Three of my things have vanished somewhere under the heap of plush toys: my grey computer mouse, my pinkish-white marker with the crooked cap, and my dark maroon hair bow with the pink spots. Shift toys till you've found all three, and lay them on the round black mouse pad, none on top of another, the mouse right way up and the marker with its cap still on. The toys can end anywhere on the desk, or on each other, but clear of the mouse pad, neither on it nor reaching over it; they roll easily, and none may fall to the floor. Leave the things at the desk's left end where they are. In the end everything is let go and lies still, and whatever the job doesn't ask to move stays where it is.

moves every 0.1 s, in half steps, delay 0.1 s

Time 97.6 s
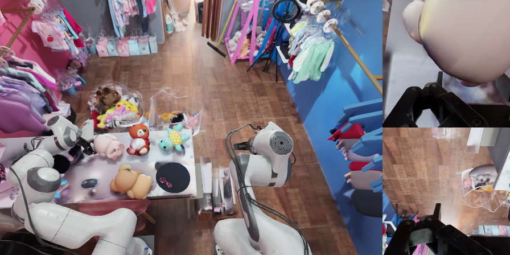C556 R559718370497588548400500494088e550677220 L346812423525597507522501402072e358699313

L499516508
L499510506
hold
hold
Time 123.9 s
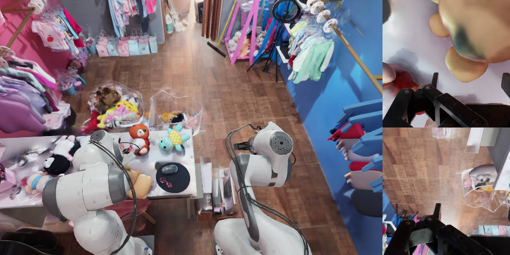C556 R559718370497588548400500494088e550677220 L399796385505600506423508436084e426653300

L488582497496502505500
L481586498494502508500
L477584499493502510500
L476568500495502511500
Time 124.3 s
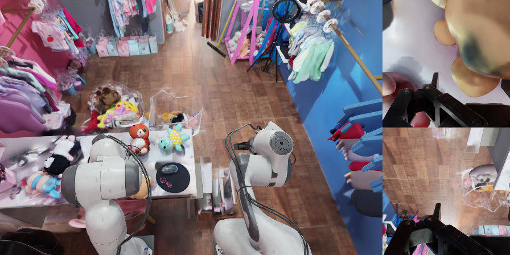C556 R559718370497588548400500494088e550677220 L402805385509599506424510436084e434657309

L477556503498502510500
L479540504499502508500
L480530502499502506500
L480520500501500507500
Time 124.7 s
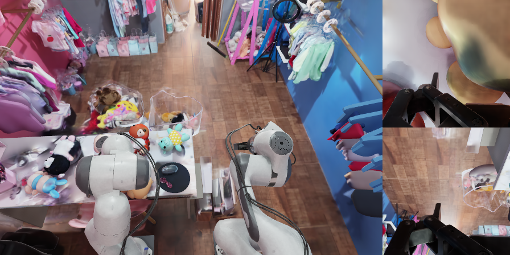C556 R559718370497588548400500494088e550677220 L401811385507600504423508437084e438661316

L481516498
L484514497
L485514495
L485512495499500506460
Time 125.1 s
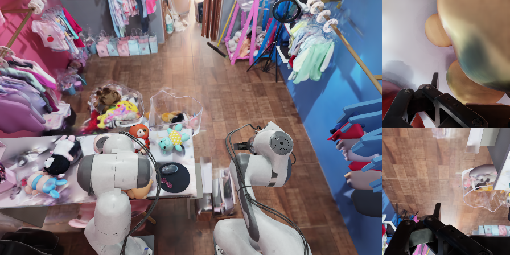C556 R559718370497588548400500494088e550677220 L401812386507600505423508437084e438662317

L483512495499502506460
L485512494500502504460
L491508496498500504460
L491508492498500504460
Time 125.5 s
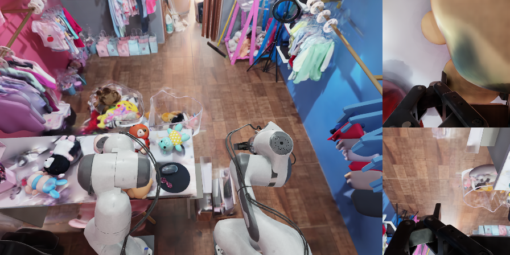C556 R559718370497588548400500494088e550677220 L400812386506600505423508437063e438662318

L491508492498500504460
L491508492498500504460
L491508492
L491508492
L491508492
L491508492
L491502492
L491494492
L491482492
L491470492
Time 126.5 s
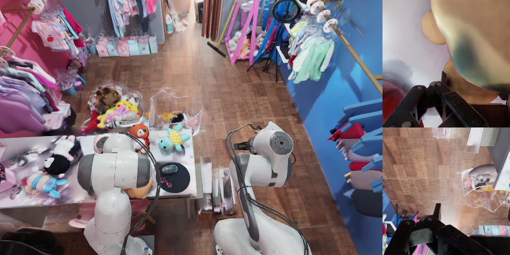C556 R559718370497588548400500494088e550677220 L399812386505600505422508437063e438662317

L491444492
L497422492
L486418492498496495490
L476426490495496491490
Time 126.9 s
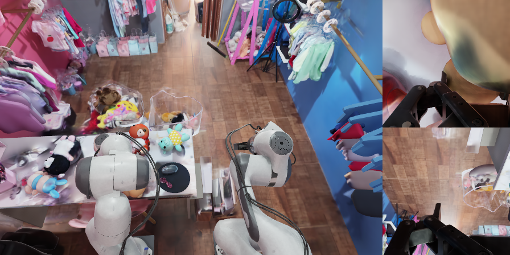C556 R559718370497588548400500494088e550677220 L394806387500600505421503438063e437660314

L483450484494496489490
L496470485495496491490
L512484488497496492490
L519490491496496494490
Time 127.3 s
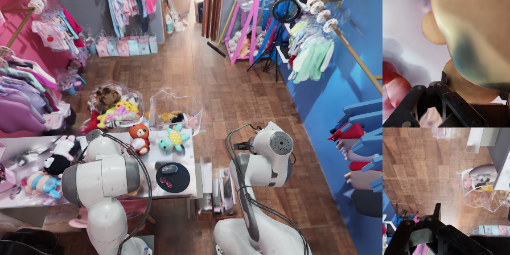C556 R559718370497588548400500494088e550677220 L389799387502600505422504438063e432656309

L519494491495496496490
L519494491495496496490
L514492493
L509494495
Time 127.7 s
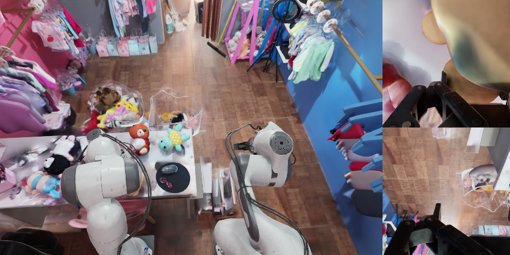C556 R559718370497588548400500494088e550677220 L391798386503600503422504437063e432656308

L504496495
L502498496
hold
hold
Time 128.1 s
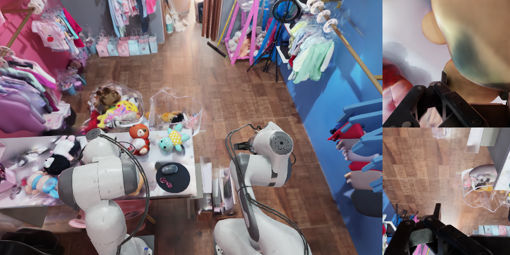C556 R559718370497588548400500494088e550677220 L392798386504600503423505436063e431656307

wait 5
L468502504497500501490
L440504507497500503490
L413508510494500504490
L398512515492502503490
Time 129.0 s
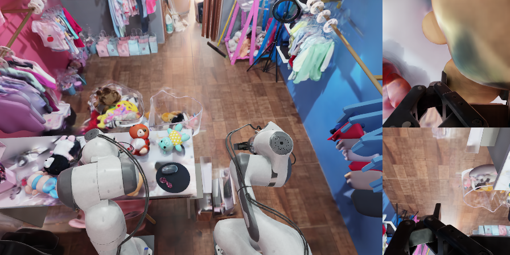C556 R559718370497588548400500494088e550677220 L389798385504600502424504436063e430656308

L396516518490504502490
L397520521490504502490
L399522522489504504490
L402526521489504504490
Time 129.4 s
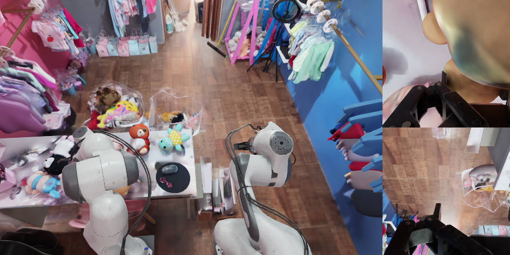C556 R559718370497588548400500494088e550677220 L374798386503600499424501435063e430659315

L402528521488506502490
L402528521488506502490
L402534521489504500490
L405538522491504501490
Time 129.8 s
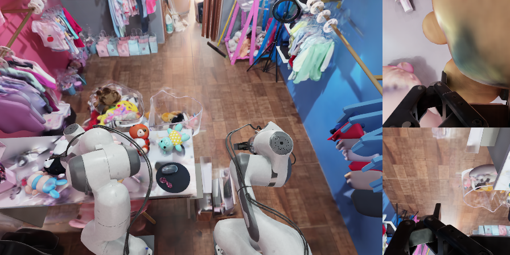C556 R559718370497588548400500494088e550677220 L358799387500600494424496435063e428665324

L433536519494504499490
L449550517494504498490
L465558515495506496490
L469562515495506496490
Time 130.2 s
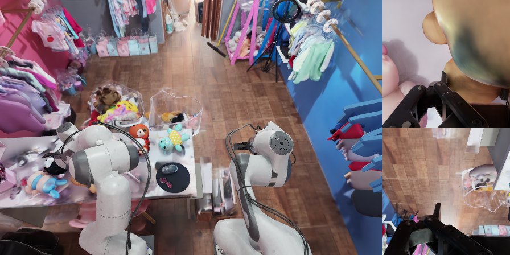C556 R559718370497588548400500494088e550677220 L349802388499600492424493435063e426670331

L477554512497504497490
L484552511497504497490
L492548509500504496490
L496546509500504496490
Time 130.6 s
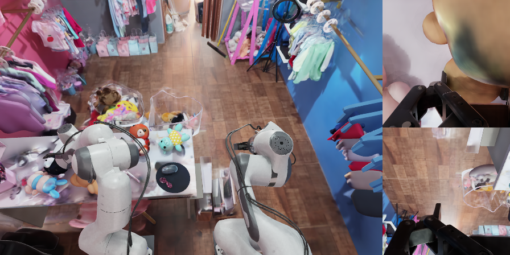C556 R559718370497588548400500494088e550677220 L346807389498599489424492435063e424675335

L497540507501504494490
L495540507502504496490e481522520
L494540508502504496490
L494540508502504496490
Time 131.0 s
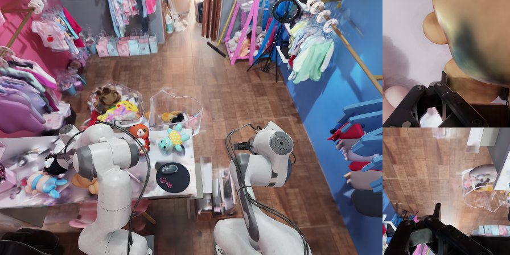C556 R559718370497588548400500494088e550677220 L346810389499599489424492435063e424677337

L492534508503504497490
L492532508
L493532506
L493530506503504497525
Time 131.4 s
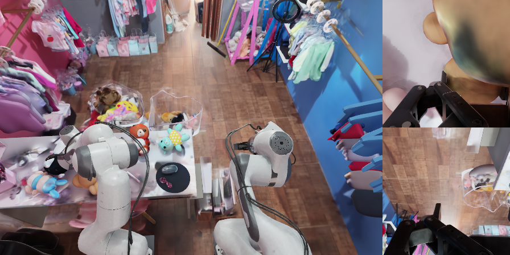C556 R559718370497588548400500494088e550677220 L346812389499599488424492435063e423678338

L493528506503504497525
L493526506503504497525
L495526507503504497517
L495526507503504499507
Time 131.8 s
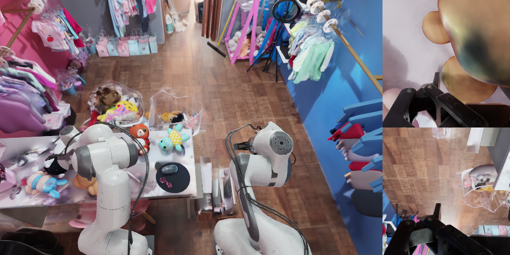C556 R559718370497588548400500494088e550677220 L346812389500599489424492435084e422678338

L494524504
L495518502
L497510503
hold
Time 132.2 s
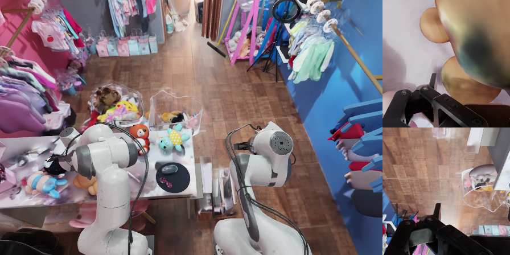C556 R559718370497588548400500494088e550677220 L345816390500599490423493436088e422680340

L501496503
L502494501
L503496499
L503496497
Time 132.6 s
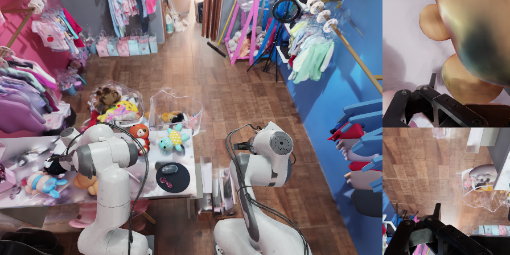C556 R559718370497588548400500494088e550677220 L345816391499599490423493437088e421680340

L503496497
L503496497
L503496497
L503496497
L503496497
L503496497
L503496497
L503496497
L502498496
L502498496
L502500496
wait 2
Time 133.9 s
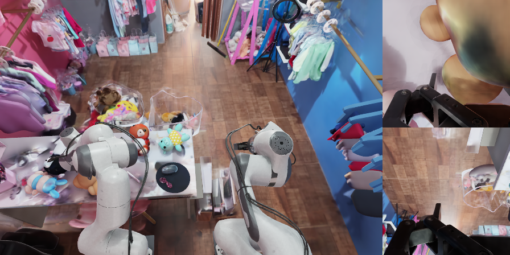C556 R559718370497588548400500494088e550677220 L345816390500600490423493436088e422680340

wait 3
L499480502
L500462504
L502436505
L509418504
L517406501
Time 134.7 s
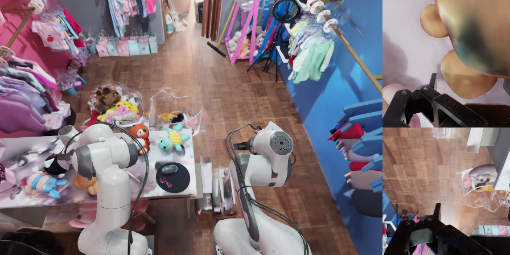C556 R559718370497588548400500494088e550677220 L344809391499600491423493437088e423677337

L525402498499496497500
L534404493502494496493
L540408489502492496493
L552416485503490497491
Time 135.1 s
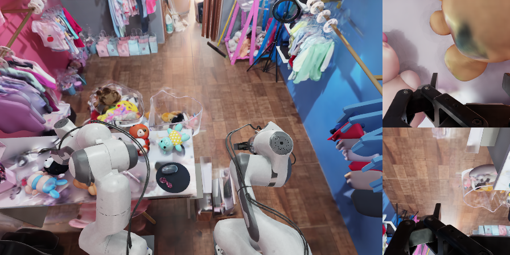C556 R559718370497588548400500494088e550677220 L346797392499600491423494436083e425670331

L564424482503490499500e502434409
L579438479503490499491e499434402
L590450478503490497500
L595462478505490498493
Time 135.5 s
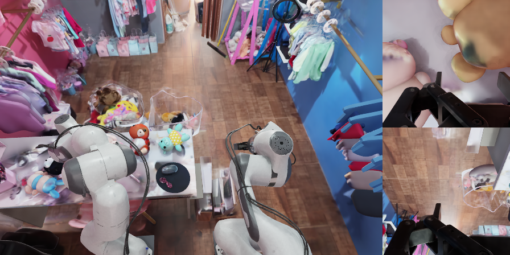C556 R559718370497588548400500494088e550677220 L356785389499600492426494433072e426661318

L596472480507492499500
L595482482507492499495
L597488483509492499500
L596492485509492499495
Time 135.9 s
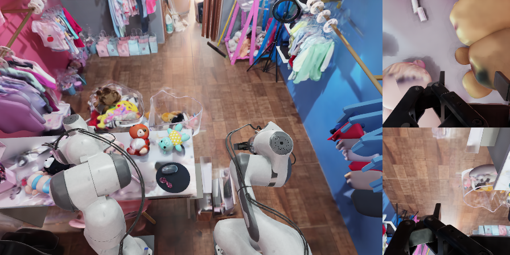C556 R559718370497588548400500494088e550677220 L368783386499600492428494431067e424655306

L597494487510492498500
L596498489512490497494
L593500492513490495500
L592504494513490495492
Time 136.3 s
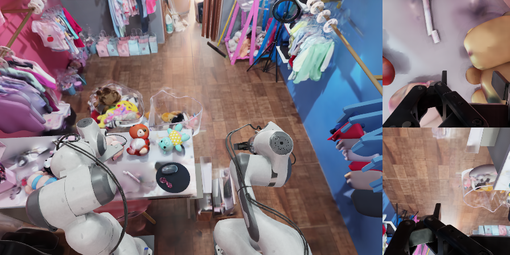C556 R559718370497588548400500494088e550677220 L383784382498600492430493429061e416652294

L589508495512490497500
L582516496511488500493
L576524496510488502500
L544516499507490503500
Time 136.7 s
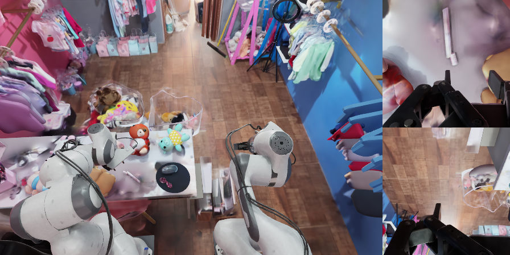C556 R559718370497588548400500494088e550677220 L400787379502600497433498426050e409651287

L532522501507492505500
L524524504507492505500
L524526506507492505500
L514520508504492506500
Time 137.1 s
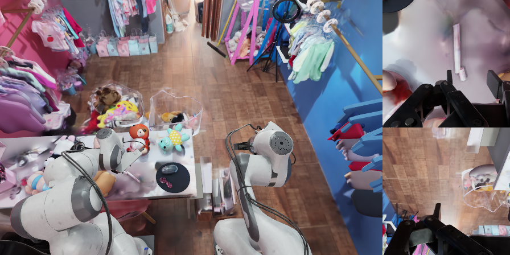C556 R559718370497588548400500494088e550677220 L406791377502600498434500425050e410651287

L506522511504492506495
L500524515502494505500
L497526518502494505500
L492526518501496507500
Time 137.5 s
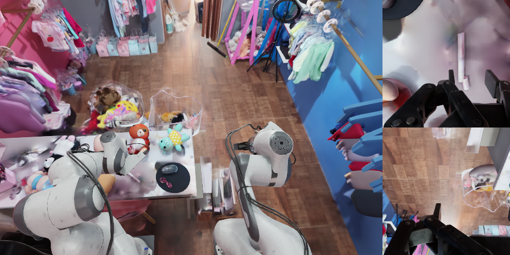C556 R559718370497588548400500494088e550677220 L410794376503600499436501423046e411651289

L488524519503498508500
L483522519503498508500
L484522517503498508500
L484520517503500508500
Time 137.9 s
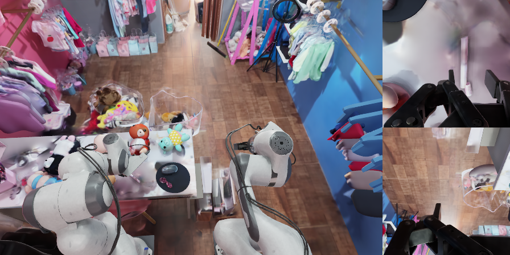C556 R559718370497588548400500494088e550677220 L412797376503600499437501422046e416651292

L481514518503500508500
L481508520503500508500
L481504520501500507500
L481502520502500505500
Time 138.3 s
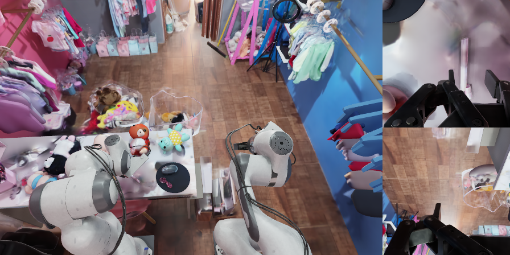C556 R559718370497588548400500494088e550677220 L412799375502600499437500422046e419651295

L482500521502500505500
L482500523504500506500
L482498521502500505500
L487498516
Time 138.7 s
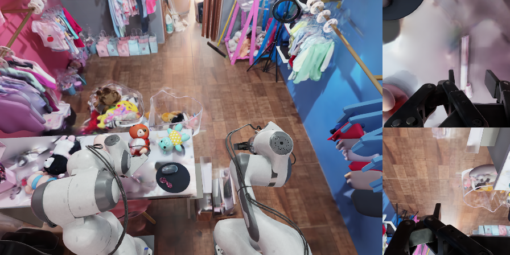C556 R559718370497588548400500494088e550677220 L411799377501600500437501422046e420652296

L492498509
L496500505
hold
hold
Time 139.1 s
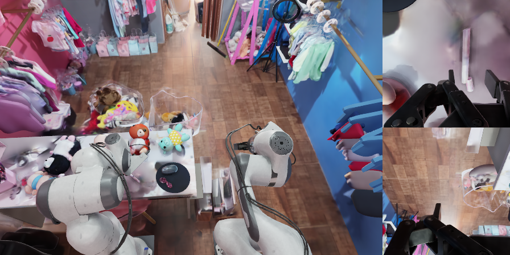C556 R559718370497588548400500494088e550677220 L410799378499600500437500422046e422652297

L502500496
L502498496
L503498497
L503498497
L503498497
L503498497
L503498497
L503498497
L503498497
L503498497
L503500497
hold
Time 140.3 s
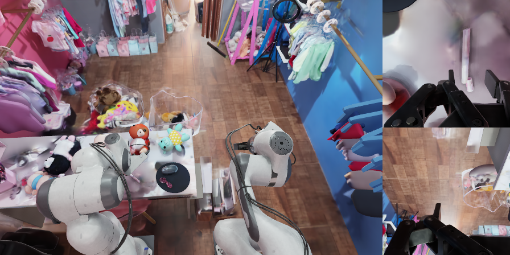C556 R559718370497588548400500494088e550677220 L410799378500600500437500422046e422652297

hold
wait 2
L497520497
L496538498
L492564499501498503500
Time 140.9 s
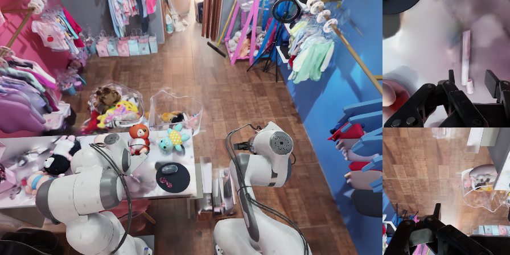C556 R559718370497588548400500494088e550677220 L411800378502600500437501422046e423652298

L482588501501498509500
L473592502500498515500
L469590502497500516500
L471572507498500514500
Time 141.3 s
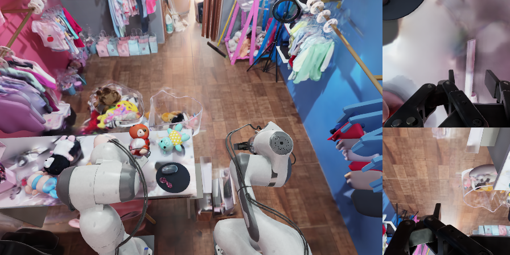C556 R559718370497588548400500494088e550677220 L412810376504600501438503421046e433656307

L475556513500500511500
L478540515501500509500
L481530514501500507500
L484522513
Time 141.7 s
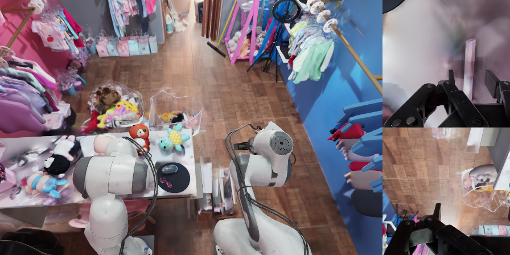C556 R559718370497588548400500494088e550677220 L411815376502600500438501421046e438659313

L484518511
L485516509
L486516507
L486514507500500504460
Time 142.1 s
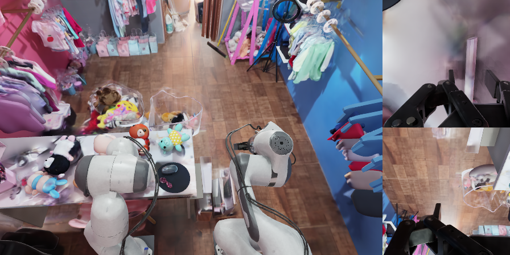C556 R559718370497588548400500494088e550677220 L411816377502600500438501422046e438660315

L486514507500500504460
L489514506500500504460
L491510505500500504468
L495506502499500502479
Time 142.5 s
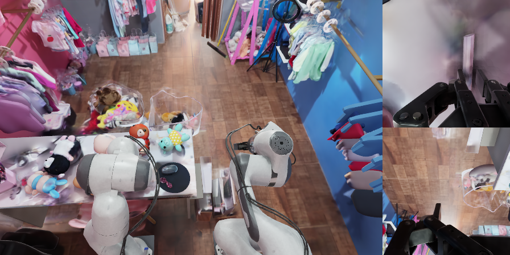C556 R559718370497588548400500494088e550677220 L409817377500600500438501422020e438661316

L496506498499500502482
L496506498499500502482
L497506497499500502482
L497506497
L497506497
L497506497
L497506497
L497498497
L497492497
L497480497
L500468496
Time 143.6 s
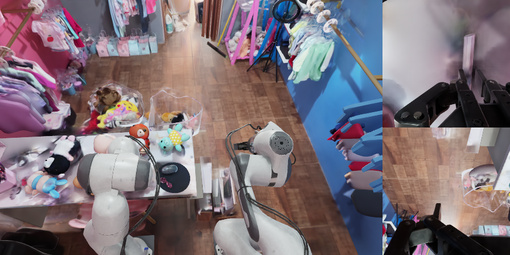C556 R559718370497588548400500494088e550677220 L409817378500600501438501422019e439661316

L514446493498502499490
L535426489499504497490
L563420481499516493490
L587422470498528490490
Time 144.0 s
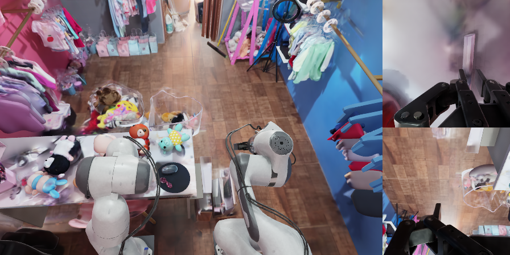C556 R559718370497588548400500494088e550677220 L407811381494600501435497424019e438659312

L597438461495534487490
L597454457495532487490
L586466457495528487490
L562478462497516488490
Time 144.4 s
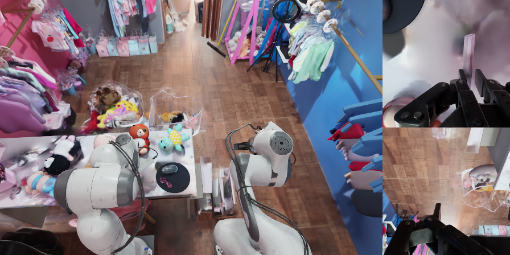C556 R559718370497588548400500494088e550677220 L417802380495600502422497438018e430653301

L553484464496512489490
L545490467495512491490
L544492469494512493490
L541492470493510495490
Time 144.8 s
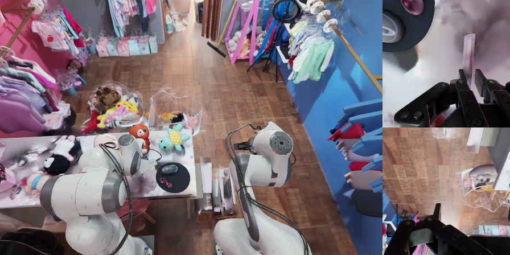C556 R559718370497588548400500494088e550677220 L423800379497600503417499445018e424652297

L539492471493510495490
L538492473495508496490
L535492474495508496490
L535494474495508496490
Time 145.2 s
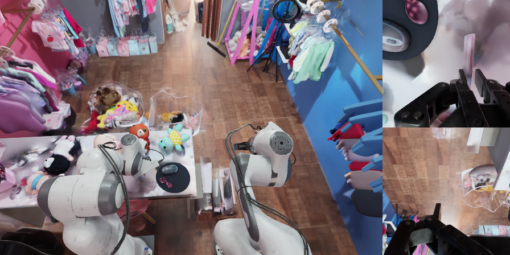C556 R559718370497588548400500494088e550677220 L427799378498600503413499450018e422652296

L529496473493504495490
L523496473493502495490
L518498473495500496490
L516498474495500496490
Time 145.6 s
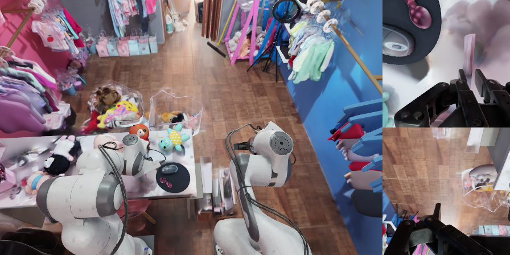C556 R559718370497588548400500494088e550677220 L429798378498600503412499452018e422651295

L516498474495500496490
L515498476495500496490
L513496480
L508496486
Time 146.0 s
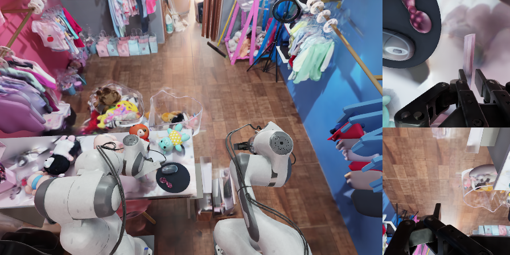C556 R559718370497588548400500494088e550677220 L430798376499600501412500453018e420651294

L504498491
hold
hold
hold
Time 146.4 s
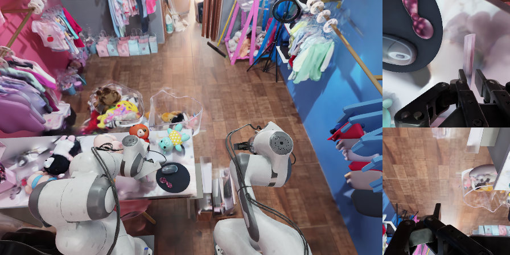C556 R559718370497588548400500494088e550677220 L431798375501600500412501453018e418651293

L498502504
L498502504
L496502505
L496502505
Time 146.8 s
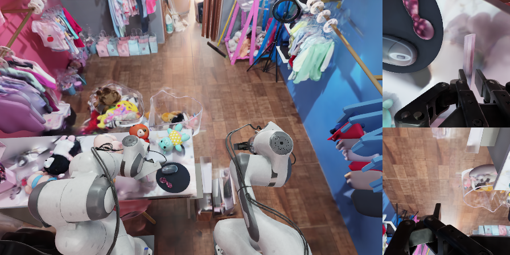C556 R559718370497588548400500494088e550677220 L431798374501600500412501453018e418651293

L496502505
L496502505
L496502505
L496500505
L498500506
L500500504
hold
